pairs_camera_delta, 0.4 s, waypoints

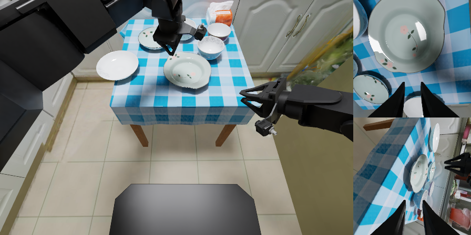R 193 -60 444, -66 -25 70, -38 -70 -61, 24. L -14 -227 526, 7 34 94, -34 89 -30, 23. Base. Camera 489, -1 -49 -87

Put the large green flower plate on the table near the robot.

R: position x=+0 y=+0 z=+0 rotation rx=-0.6 ry=+0.2 rz=+0.6 grip=+1 | L: position x=+0 y=+1 z=+1 rotation rx=+0.4 ry=+0.3 rz=-0.2 grip=+2 | base forward=+21 left=-2 turn_left=+0.0
